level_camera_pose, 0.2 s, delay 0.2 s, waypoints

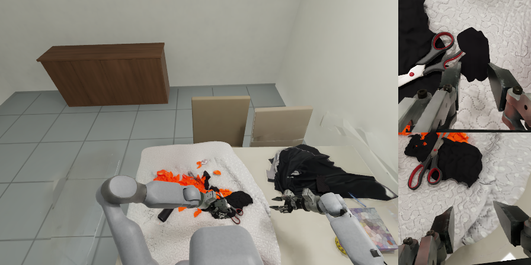R 383 1058 467, -62 71 33, 48 0 88, 48. L 139 1085 416, 68 74 0, 5 -4 -100, 29. Camera 1202, -1 72 69, 100 2 0
R596764367438571533548500588048 L535771354568574500505496400029

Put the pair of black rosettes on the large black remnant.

R586763362435571526536500593052 L542771355570571497498497400000
